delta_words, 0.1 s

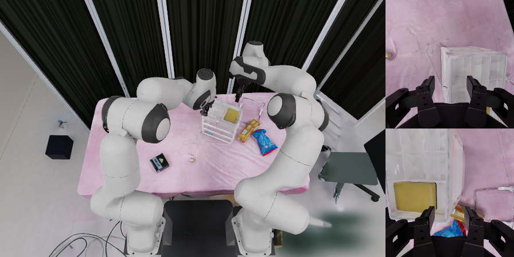R 238 1058 834, -12 97 -22, 41 25 88, 45. L 56 1051 742, 6 99 13, 44 -15 89, 49. Camera 1350, -2 86 51, 100 3 0

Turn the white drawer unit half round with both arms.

R left 3 down 6 away 1 tipright 1 close 9 L right 1 down 3 away 2 tipaway 0 close 13
